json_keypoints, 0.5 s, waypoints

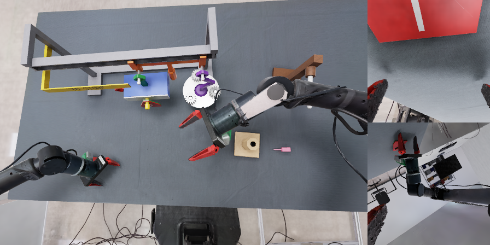R 327 11 263, -45 83 -34, -84 -26 48, 97. L 206 343 28, -30 -28 -91, 75 -67 -4, 95. Camera 304 -8 717, 15 7 -99, -2 -100 -7
{"right": {"points": [380.4, -88.0, 303.5, 376.2, 26.5, 234.9, 277.7, -3.6, 290.5]}, "left": {"points": [241.2, 376.1, 137.9, 248.6, 304.5, 26.0, 163.0, 380.9, 30.4]}}

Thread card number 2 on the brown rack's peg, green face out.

{"right": {"points": [380.6, -88.3, 303.5, 377.1, 26.3, 234.5, 277.4, -4.0, 290.8]}, "left": {"points": [170.9, 264.1, 234.6, 216.1, 193.5, 131.2, 148.6, 283.2, 104.7]}}
